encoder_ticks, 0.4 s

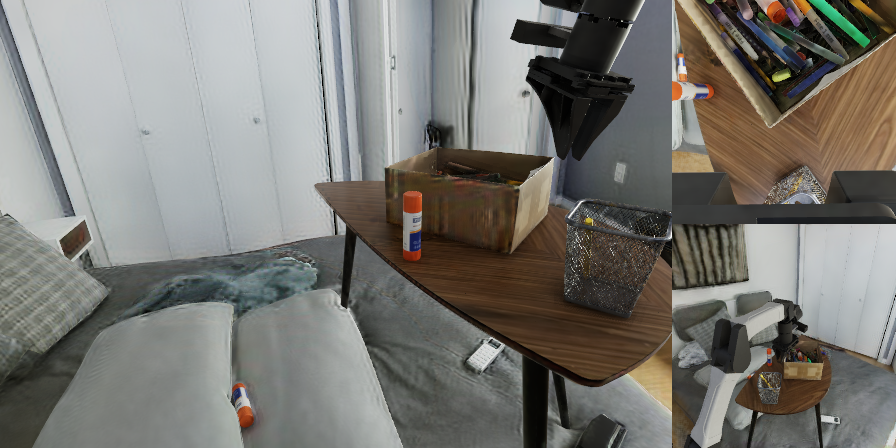R joints 0 122 126 -79 -8 7, 421 25 172, 25 13 -96, -9 -98 -16, 21. Camera 32 465 304, 88 -28 -39, -32 -94 -6
2044,3441,3479,1151,1961,2128,21

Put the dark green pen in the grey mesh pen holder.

2056,3440,3468,1247,1957,1880,21
